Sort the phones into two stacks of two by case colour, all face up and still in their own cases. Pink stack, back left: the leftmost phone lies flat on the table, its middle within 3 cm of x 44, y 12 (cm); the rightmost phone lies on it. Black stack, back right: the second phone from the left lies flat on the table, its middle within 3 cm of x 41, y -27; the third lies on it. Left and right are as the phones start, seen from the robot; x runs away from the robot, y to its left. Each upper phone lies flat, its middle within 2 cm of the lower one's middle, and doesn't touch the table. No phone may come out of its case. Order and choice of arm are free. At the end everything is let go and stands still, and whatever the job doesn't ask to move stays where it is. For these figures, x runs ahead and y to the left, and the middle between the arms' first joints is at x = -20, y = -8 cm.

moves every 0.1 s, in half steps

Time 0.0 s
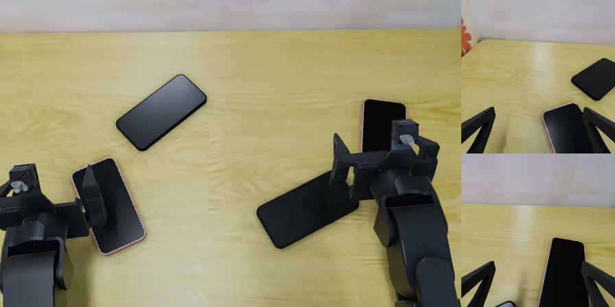C564 R550669342489535593599502511099e574669224 L434671327487536592599501514099e439669207

R502502500498502500500 L509502509496508500500
R506500503 L520502519494514497500
R509502505494504499500 L532500538492524499500
R513504508488508499500 L544502552488534501500
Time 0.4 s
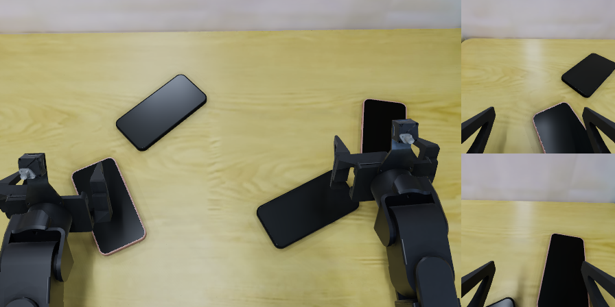C564 R550671342490540591600502510099e573669225 L439672331499541591600501501099e435668211

R516502514488510499500 L547506556486536500500
R516502516488510499500 L544508556484536502500
R520506517486512498500 L548514554484536502500
R522510517484514500500 L546512556485536504500
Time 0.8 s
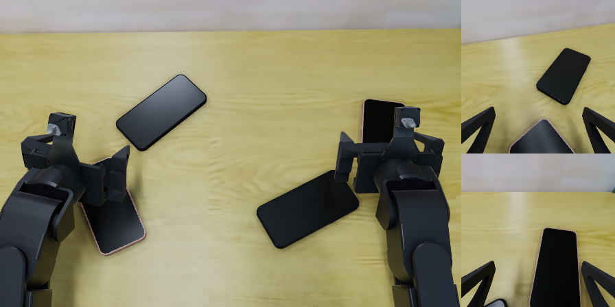C564 R553673344497550586600501503099e572670229 L449672341521551583597501475099e426665226

R520510517484512500500 L546516552483536504500
R520510517484512500500 L544518552483536506500
R522512515484512500500 L544520554483534508500
R520514517484512502500 L542520554483534508500
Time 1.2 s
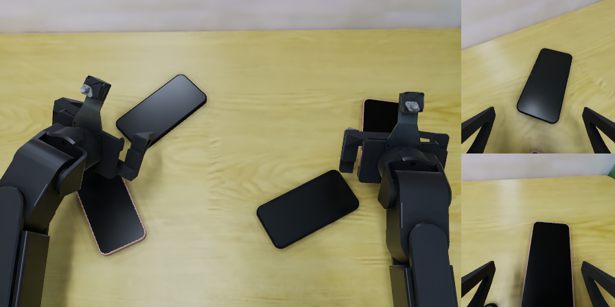C564 R557676346503561579600501495099e570670235 L458674351539561570587501450099e421660242

R515508512492508501500 L526516533490520503500
R513508512494508499500 L518518530491516505500
R515514508490508499500 L525526523489522505500
R513514512490508501500 L528520532489522505500
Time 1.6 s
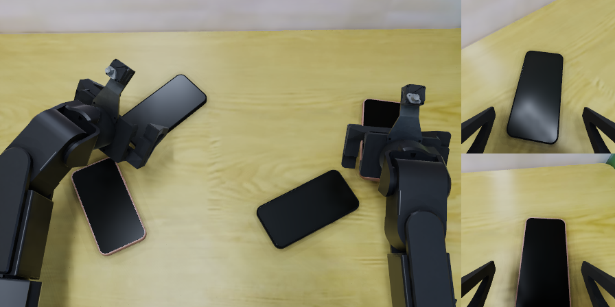C564 R559678347507567574600500491099e569670238 L463677356546566559578502438099e419655254

R511506509496506501500 L515506526494510501500
R507508507498504502500 L516514514494508501500
R505510505496504501500 L521522509494510501500
R505510505 L519520512494510501500
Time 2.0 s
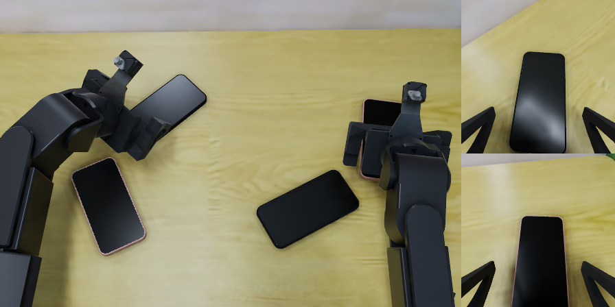C564 R560680348508569572599500489099e569669240 L464680359548570554574501433099e418651260

R505506507 L518508516498508500500
R507506505498504500500 L521508513498508500500
R507508505 L521514509496508501500
R505504507498504502500e505498509 L519512510496508501500
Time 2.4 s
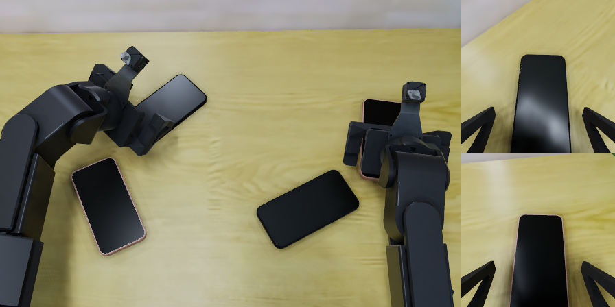C564 R561681348509571570599499487099e568669240 L466681361549571550571501429099e419648264

R505506505e507498507 L517508510498506500500
R501502506 L513504506
R501498506 L512506499
R501496504 L514504500
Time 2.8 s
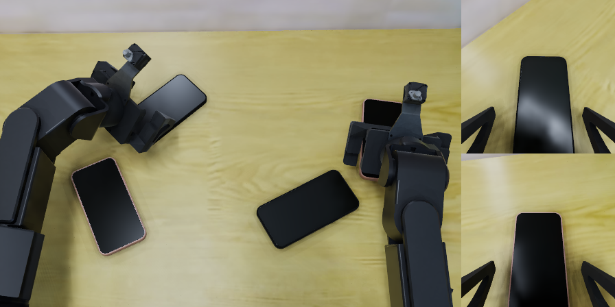C564 R561682348510571569599500486099e568669241 L466682362550571549570501428099e419647266

R503496506 L514504500
R503496506 L514502500
R501498504 L514502500
L510500501
hold
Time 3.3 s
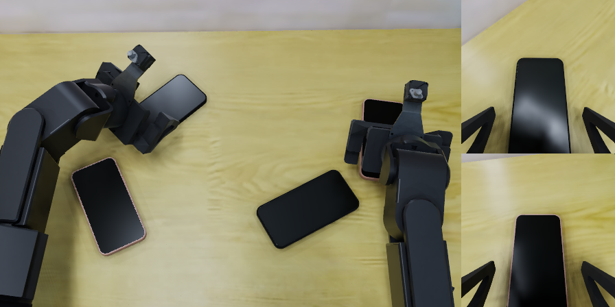C564 R561682349510571569599500486099e569669241 L467682362551571549569500428099e420647266

hold
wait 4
R501510504 L504510502
R501516508 L507518505
R503522508 L511520505
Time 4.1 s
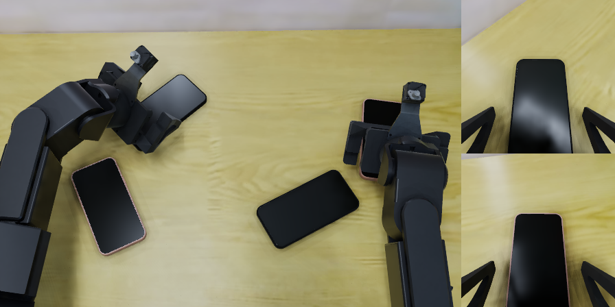C564 R561684349510571569599500486099e569669241 L469684363551571549569501428099e420647267

R503516510 L509518505
R503514508 L505514505
R503512508 L504514502
R503514508 L504514502
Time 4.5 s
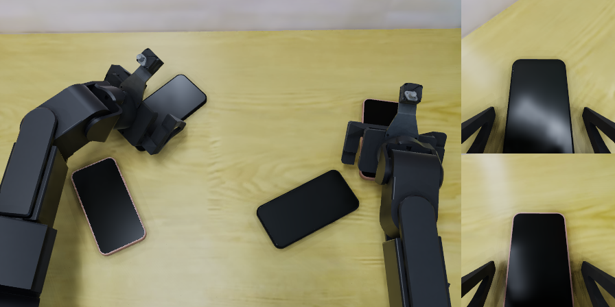C564 R561687351510571569599500486099e569669242 L470686364551571549569500428099e422647268

R503512508 L505514505498502500500
R503506504 L504508502
hold
hold
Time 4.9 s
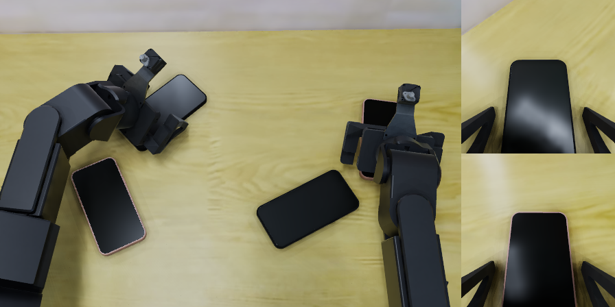C564 R561688351510572569599500486099e569669243 L471688364551571548568500427099e422646269

R504498500
R504498500
R504498500
hold
R502498500502502498460 L498500500500500500460
R500498500502502498460 L498500500500500500460
R498500500500500500460 L498500500500500500460
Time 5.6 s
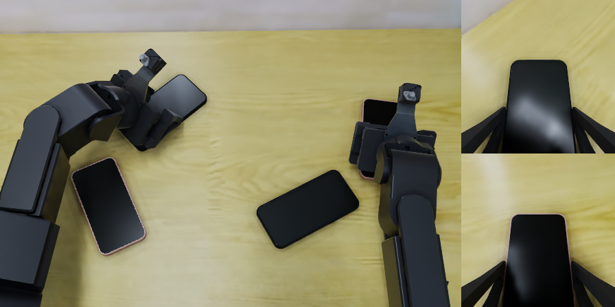C564 R561688352510571570599500486073e569669243 L471688365551571548568500427073e422646269

R498500500500500500460 L500500500500500500460
R498500500500500500460 L498500500500500500460
R498500500500500500460 L498500500500500500460
R498474500 L498474500
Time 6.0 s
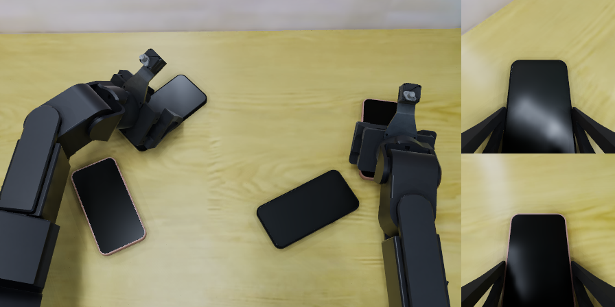C564 R561688352510571569599500486073e569669243 L471687364551572547568500427073e422646269

R500448500 L500448500
R479438487504488500490 L508442501504504499490
R458432481508474499490 L511440505509506495490
R444448465508466499490 L516456498506512497490
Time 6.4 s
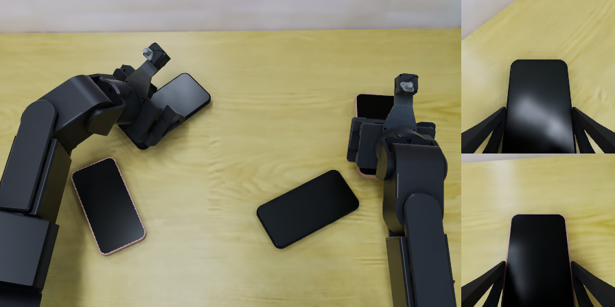C564 R556679349502572570600500496073e570669242 L473683362553573543565498424073e422646269

R443470453504464499490 L518460498506516497490
R459486459502474498490 L512462503506512499490
R458482463504474499490 L511466505506512499490
R447480459504468500490 L516474498504516499490
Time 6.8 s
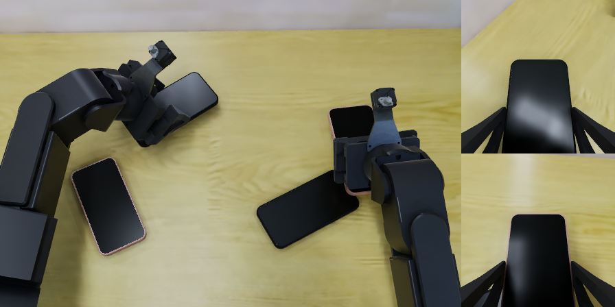C564 R546677342488572569599500517073e574669238 L476679360558572539557499418073e422645271

R454484462504474499490 L512480497502512500490
R457488460502474498490 L510482499502510500490
R445488455502466500490 L517484496502514498490
R456486462504472500490 L514486498502512498490
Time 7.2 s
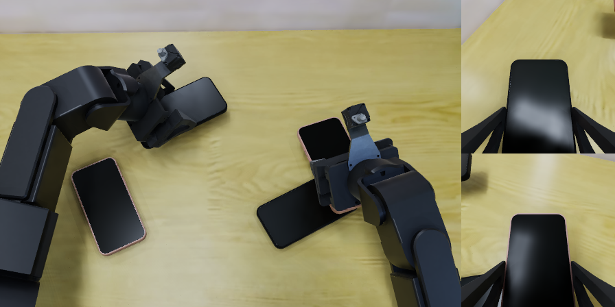C564 R537676335475572565593500536073e578668235 L479678358561572533549499413073e422643273

R456490462502474498490 L514486500502512498490
R445490457502468500490 L519486496502516498490
R451488460502472500490 L514486500502512498490
R457492458502474500490 L514486500502512498490
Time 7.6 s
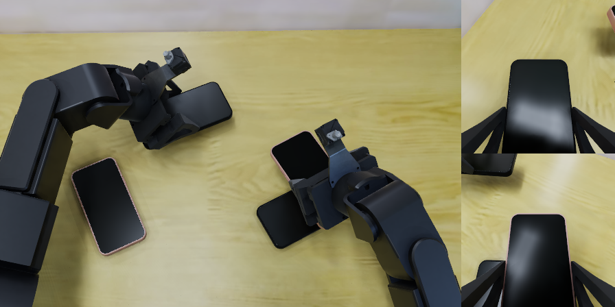C564 R528676328464572559585500552073e581667234 L481677356564572527540499408073e422641275

R447492455502468500490 L519488496502516498490
R455492460502472500490 L516488500502512500490
R453494458502472500490 L518490500502512500490
R447494453502468500490 L525490495502516498490
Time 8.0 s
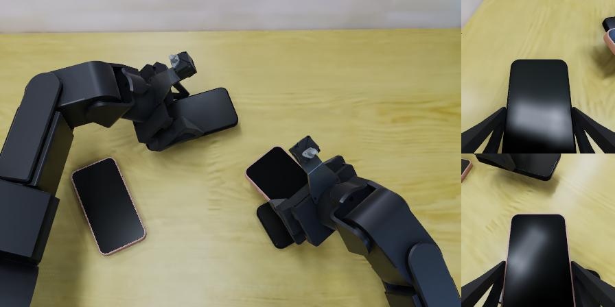C564 R519676321453572551573500568073e583666235 L484677354566572521531499405073e422639277

R453494460502472502490 L520492498502512498490
R453492460502472500490 L520492498502512500490
R447494455502468500490 L521492495502516500490
R452490464502472502490 L522490499502514498490
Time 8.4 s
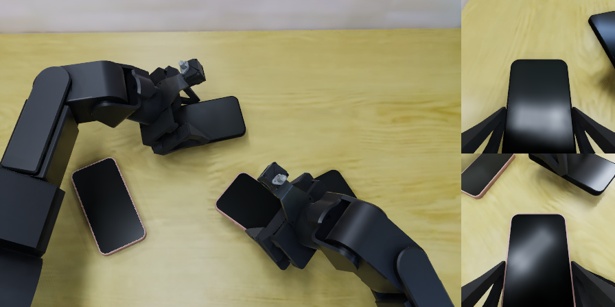C564 R509677312444572539558501581073e585666237 L487678352568572514521499402073e423637280

R451488470504472502490 L522490499502512498490
R448492465504468500490 L523496495502516500490
R454498468502474500490 L521496496502512500490
R454502466500474500490 L522492499500512500490
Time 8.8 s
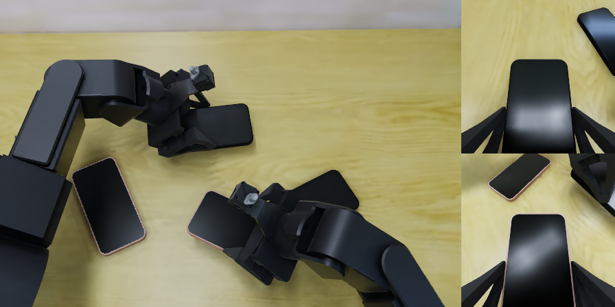C564 R500676306437572530542500591073e584665241 L490679350569572508512499401073e425635283

R446502461500468500490 L523494495502516498490e505468527
R452500468500472500490 L518494500502514500490e503466527
R453502470500474500490 L512500497501514504490
R442502461500468502490 L515502496502514500490
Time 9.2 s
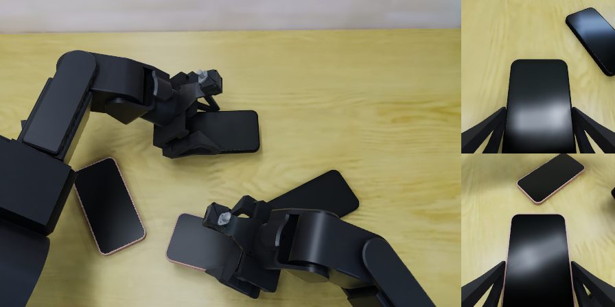C564 R492677299433573517523499597073e583665246 L493679348570571501502499400073e426630287

R446500465500474504490 L521498496502512500490
R444502465500474504490 L527498495502514500490e513466528
R441506458500468502490 L525500495502516498490e514458534
R446504465498472502490 L510506497501514504490
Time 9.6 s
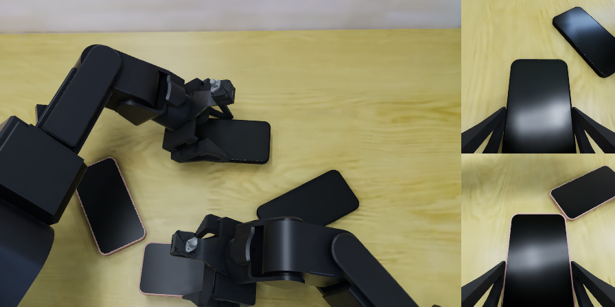C564 R482679292431572503504499600073e579665251 L497681346570571494492499400073e428625291

R453506474498478502490 L508510499500508502490
R461514475500480502490 L512514499502508502490
R461518473498480502490 L514510500502508500490
R468512480500486502490 L512502503
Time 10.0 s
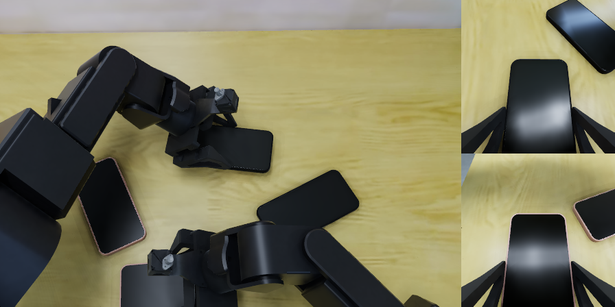C564 R476682287431572493491501600073e575665255 L498685344569571490487499401073e431623293

R481512494500494502490 L505500507
R490514497 L505502507e506478513
R492518497 L505504507e508478515
R493516495 L497502506
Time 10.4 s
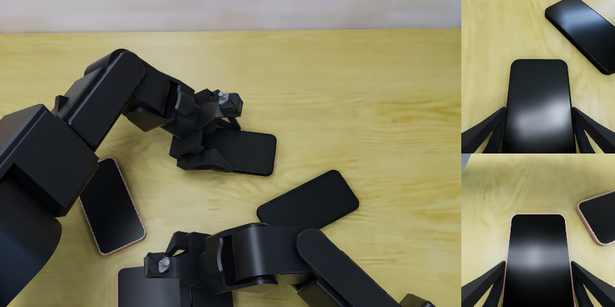C564 R475685287430571493490500599073e574665256 L499687344569571490486499401073e432621295

R493514493 L495502507
R493514493 L499500506
R493516491 L499502506
R495512491 L499502506
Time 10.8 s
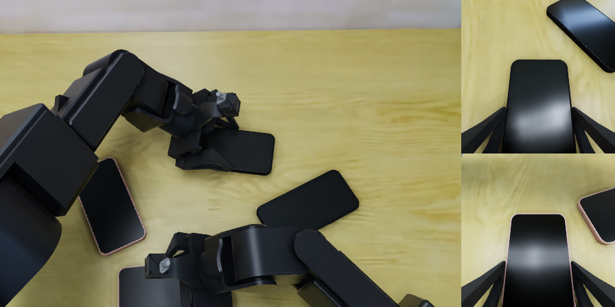C564 R475688288431572493490500599073e574665256 L499687344570571490487499401073e432620295

R495506491 L499502506
R493500491 L501500506
R495500491 L499500506
R495500491 L500500504
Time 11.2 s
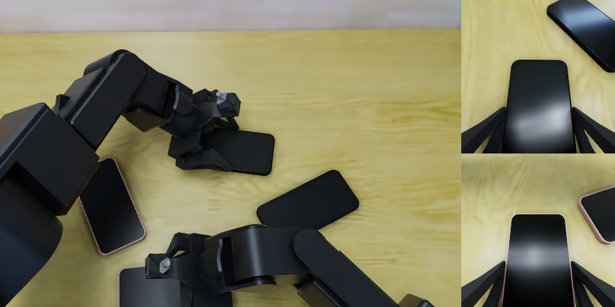C564 R475688288430571493489500599073e574665256 L499687345570571490487499401073e432620295

R495500491500498500527 L500500504500500502528
R495500493500498500527 L501498504500500500528
R495500493500498500525 L500498504500500500525
R499500496500500500506 L500498500500502500507
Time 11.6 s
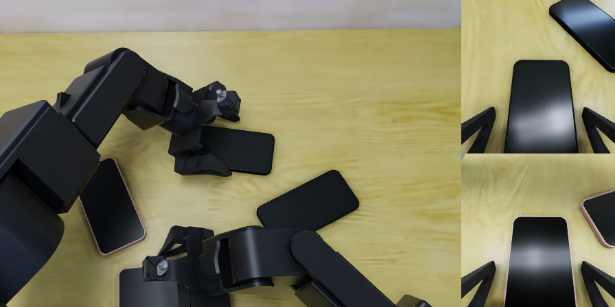C564 R474688287430571492489500599098e574665256 L499687345570571490487500401098e433620295

hold
hold
hold
hold
hold
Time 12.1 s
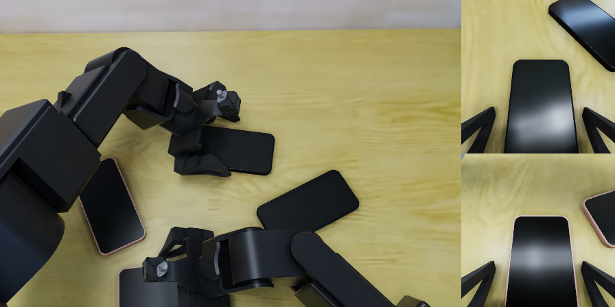C564 R474688287430571492489500599099e574665256 L499687345570571490486500401098e433619296

hold
hold
L500476500
L500452500
L489440495502510496500
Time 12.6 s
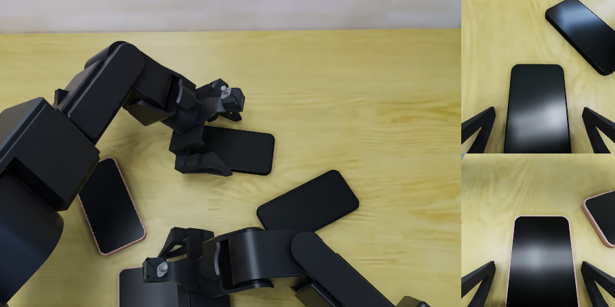C564 R474688287430571492489500599099e574665256 L500683344568572487484497401098e432618296

L462448485506520501500
L434468480507528509500
L429480471507534509500e462430515
L432486465505536511500e468424516
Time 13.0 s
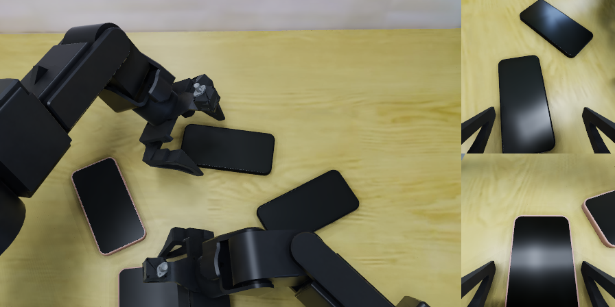C564 R474688287430571492489500599099e574665256 L489677340563574477466499406099e426609297

L424494462508540515500
L428498461507538511500
L431502455505540511500
L431502455505538511500
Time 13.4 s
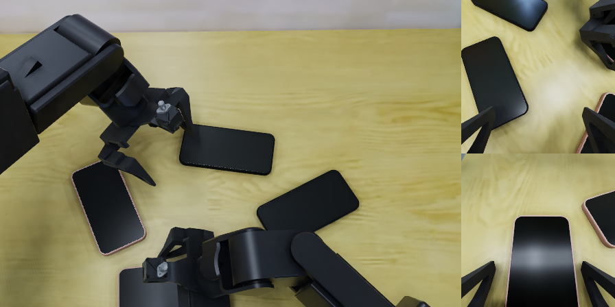C564 R474688287430571492489500599099e574665256 L475676334550580466443500418099e421598299

L431500457507538511500
R500476500 L429504455505538509500e468456494
R500452500 L431506453505538509500
R505442527502502496500 L433510455505536509500
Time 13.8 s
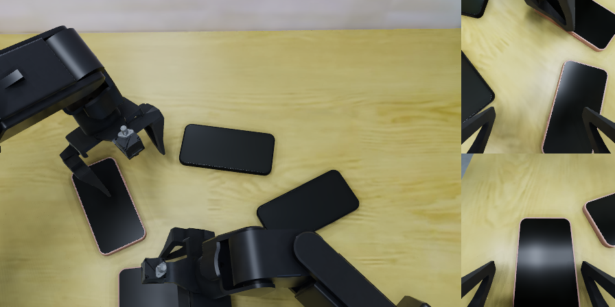C564 R475685285432573491488502599099e574665256 L461677328534585460424500435099e416590298

R515450558506506487500 L439510454503534504500
R512462564505506489500 L456510464501524504500
R514468566505506489500 L467512470502518502500
R522484567502508482500 L473518476504520500500
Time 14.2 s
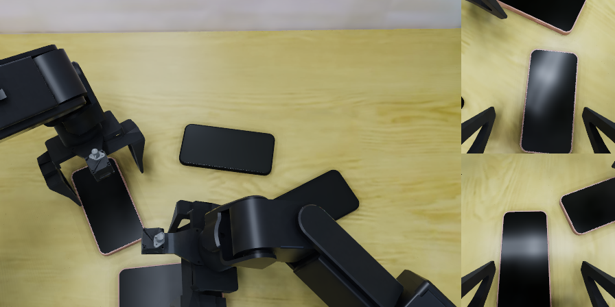C564 R478679295440580495492501600099e573662264 L453680324525587458414500449099e412587296

R524484584504510480500e514456584 L467520472502518500500
R518492565502508486500e521456575 L473514476500510502500
R529504560502504480500 L488506482
R531510562499506478500 L501502488
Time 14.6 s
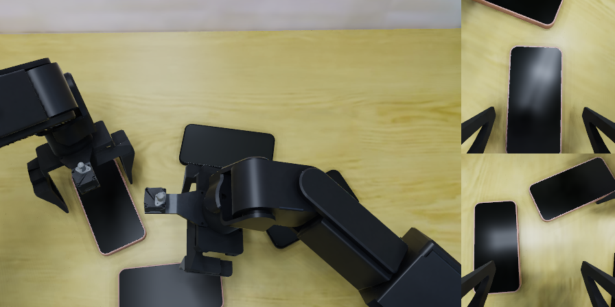C564 R482677306449586499497500600099e575655276 L448682322521588458411499454099e411587295

R529506576499508474500e509444576 L503500490
R520498563500508482500e515442572 L503500492
R531504562502506480500 L501500492e489510493
R535512563497508477500 L501500492e489512493
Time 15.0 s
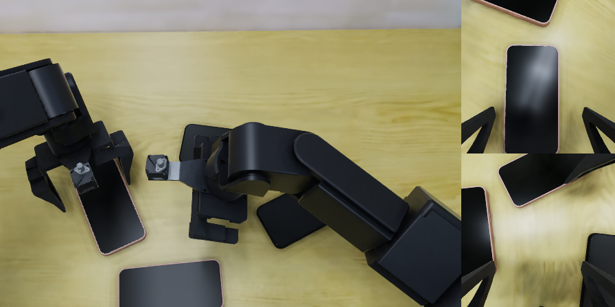C564 R487677317461592501502499600099e576647287 L448682322519589458411498455099e410587295

R535512577497510473500e502436567 L507500493
R522500565500508482500e506434565 L505504491
R532506566502506480500 L502502496
R536516565497510477500
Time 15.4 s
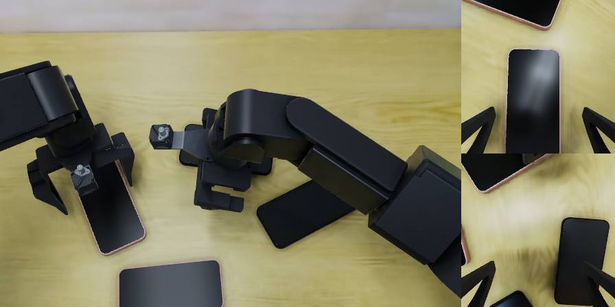C564 R491678329473596503507499600099e576637297 L448682321521588457411499455099e410588295

R534518567495512475500e490438551
R521502561498508484500e491430553
R521504555502504484500
R527516544498508486500
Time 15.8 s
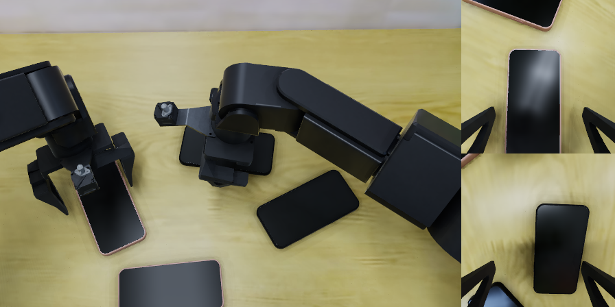C564 R495679338483599502511499599099e574628304 L449682321521588457411499454099e409588295

R522520535497508488500
R512510530499504492500e492454529
R503500527501502494500e490446533
R514498532503502490500
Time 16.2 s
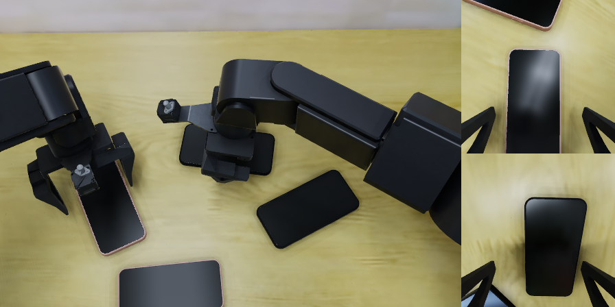C564 R496681341488599502511500599099e572623307 L449682321521588457411499455099e409588295

R519506528501506492500
R515510522499506494500
R511504524499504494500e489462521
R507498521e491456523
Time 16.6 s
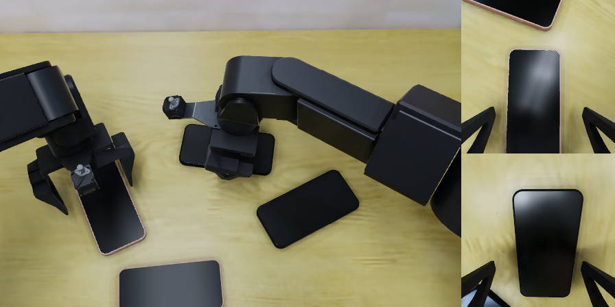C564 R498684343491600500513501599099e572620309 L449682321521588457411499455099e409588295

R511492524505502495500
R506494515
R507500509
R507498509
R507498509
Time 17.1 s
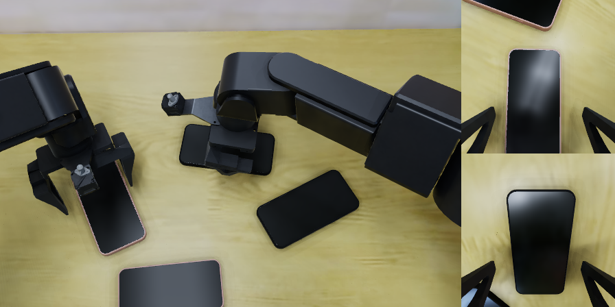C564 R498683344492600502513500599099e571617310 L449682321521588457411499455099e409588295

R505498509
R505496509
R503496506
R503498504
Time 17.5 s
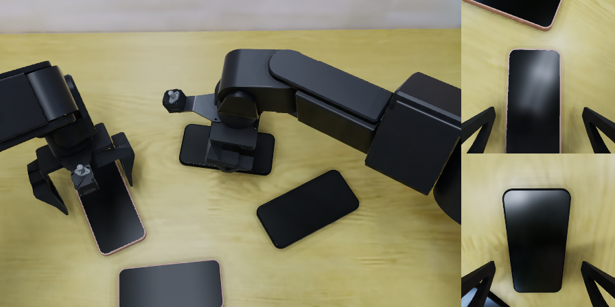C564 R498683345492600502514499599099e571617311 L448682321521588457411499455099e409588295

R504500502
R502502500
hold
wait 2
R496510500 L504510497
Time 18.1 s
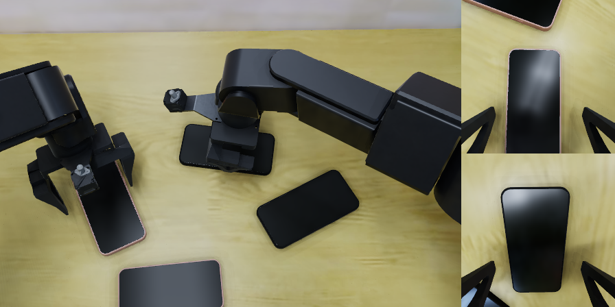C564 R499683345492600502515499599099e571617311 L449682321521588457411499454099e409589295

R494518499 L507518495
R492522497498498498500 L509522493498502500500
R489522493e481494506 L510518497
R483520492e479492507 L508516501
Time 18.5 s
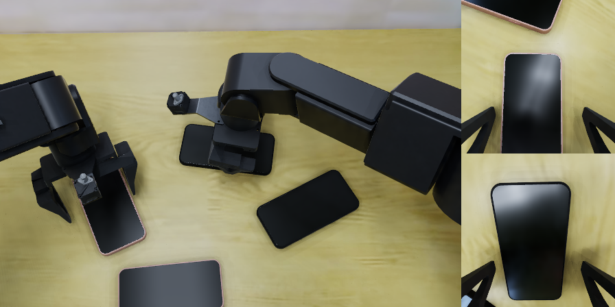C564 R499687345493600501515500599099e570617311 L449685318521587456411499455099e410591294

R483514494 L508516503
R482510498 L508516503502500500500
R482510496 L507516505
R485508494 L507508505
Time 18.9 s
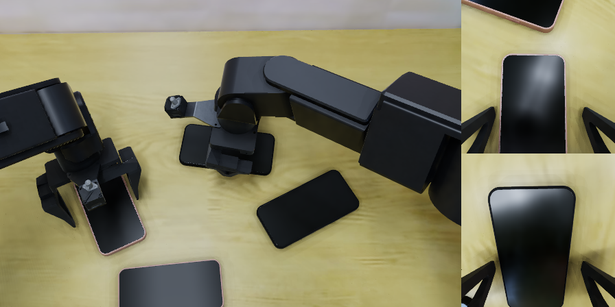C564 R498689346493600501515500599099e568616312 L450688318521587456410499456099e410593294

R487506492 L505504507
R489504493 L503500508
R487504492 L503500508
R487504492 L503500508
R487504492 L503500508
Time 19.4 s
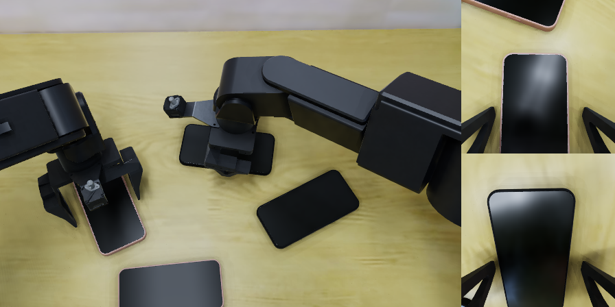C564 R498689346493600501515500599099e567616312 L451688318521587456410499455099e411593295

R491502493 L501500504
R495502495
hold
hold
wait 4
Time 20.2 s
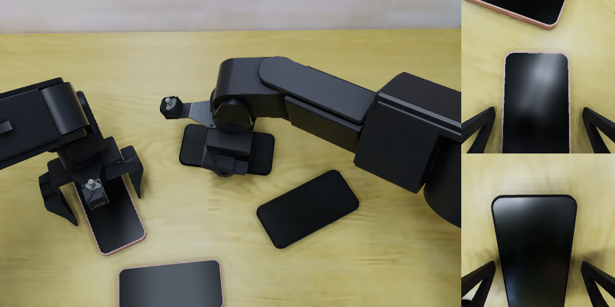C564 R497689345492600501514500599099e567616312 L451688318521588456411499455099e411593295

R500500498500500500460 L500500502500502500460
R500500498500500500460 L500500502500502500460
R500502498500500500460 L498500500500500500460
R500500500500500500460 L498500498500500502460
